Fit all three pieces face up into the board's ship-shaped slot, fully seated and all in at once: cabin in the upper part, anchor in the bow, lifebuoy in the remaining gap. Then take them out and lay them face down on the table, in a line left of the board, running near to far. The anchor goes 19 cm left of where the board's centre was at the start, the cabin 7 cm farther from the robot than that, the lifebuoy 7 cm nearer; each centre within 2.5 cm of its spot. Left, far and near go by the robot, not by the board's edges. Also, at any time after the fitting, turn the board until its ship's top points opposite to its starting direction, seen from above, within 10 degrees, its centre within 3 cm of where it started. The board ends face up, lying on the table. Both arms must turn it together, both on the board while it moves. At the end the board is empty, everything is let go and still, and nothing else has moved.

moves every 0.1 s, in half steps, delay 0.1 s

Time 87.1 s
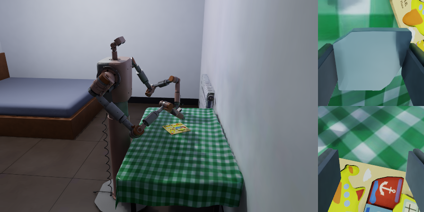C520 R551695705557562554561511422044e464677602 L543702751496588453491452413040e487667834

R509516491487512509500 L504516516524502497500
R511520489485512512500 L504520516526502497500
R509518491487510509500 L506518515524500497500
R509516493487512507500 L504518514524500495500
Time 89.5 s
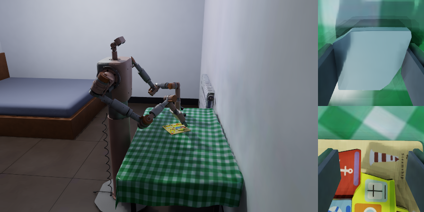C520 R557708699553582521540497408044e475667616 L546715760501600498489498401040e497662825

R500506500 L500504500
R500504498 L500504500
R500504498 L500506500
R500504500 L500506500
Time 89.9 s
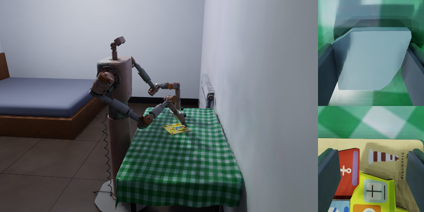C520 R557709699553582521540497408044e475668616 L546716760502600498489498401040e497662825

R500506500 L500504500
R500506498 L500504502
R498504498 L500504500
hold
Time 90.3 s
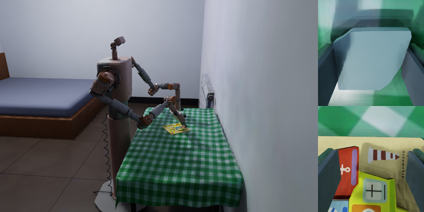C520 R557710698553582521540497408044e474668616 L546717760501600498489498401040e497662825

hold
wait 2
R500506498500502500500
R502512496
R500514496500504500500
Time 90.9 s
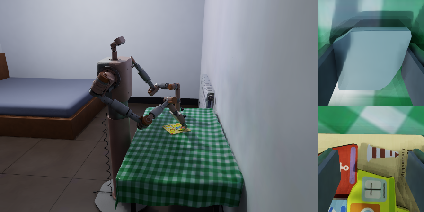C520 R557711698553582521540498408044e474668616 L546717760501600498489498401040e497663825

R500512498
R500514500
R500510500
R498506500
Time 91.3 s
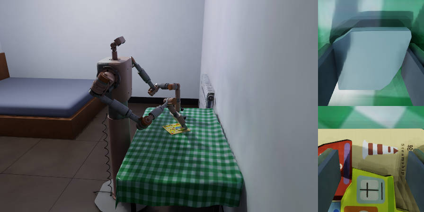C520 R557714698553582520538497408044e473669616 L546717760501600498489498401040e497663825

hold
hold
hold
R502500500500500500495 L500500500500500500515
R500500500500500500495 L500500500500500500515
